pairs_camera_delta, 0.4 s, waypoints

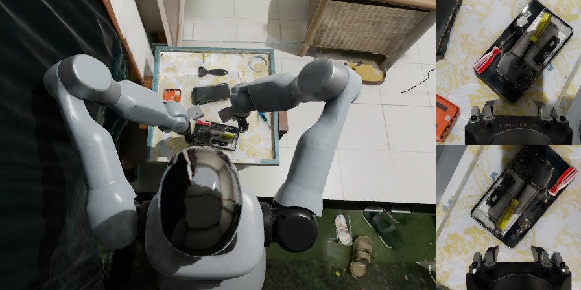R 84 -82 1313, -2 25 97, -46 -86 22, 57. L -108 -31 1294, 13 22 97, 46 85 -26, 58. Camera 1278, 1 -30 -95

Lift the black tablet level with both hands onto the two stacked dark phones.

R: position x=+3 y=+13 z=+34 rotation rx=-0.1 ry=+0.0 rz=+0.5 grip=+1 | L: position x=+2 y=+9 z=+34 rotation rx=+0.0 ry=+0.5 rz=+0.4 grip=+1
